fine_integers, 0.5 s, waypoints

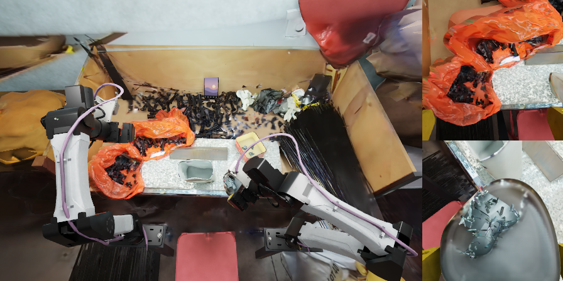R 141 -85 194, 31 47 -83, 84 -55 0, 92. L 271 335 315, 45 -2 -89, -2 -100 1, 94. Camera -126 -3 936, 52 2 -85, 3 -100 -1
14054,-8548,19401,-24325,-13135,-7427,9203,27067,33481,31493,30438,-295,7248,9440

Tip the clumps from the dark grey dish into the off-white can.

13803,-2145,22847,-25824,-8986,-9594,7884,27068,33473,31505,30432,-293,7256,9440
